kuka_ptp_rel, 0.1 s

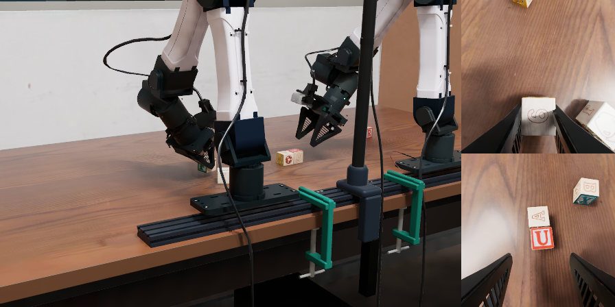R joints 12 95 43 -23 -37 -70, 270 -95 59, 10 62 -78, 99 -9 5, 61. L joints 7 100 42 -24 37 78, 288 179 33, 18 -59 -79, -96 -27 -3, 29. Camera -897 812 408, 83 -49 -26, -51 -86 0

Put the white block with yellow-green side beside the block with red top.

R: PTP_REL {A1 -1.80, A2 -1.92, A3 -1.76, A4 1.54, A5 0.48, A6 2.47}
R: GRIP(62.2)
L: PTP_REL {A1 -1.83, A2 -2.13, A3 0.12, A4 -0.41, A5 -0.32, A6 -1.57}
L: GRIP(24.1)
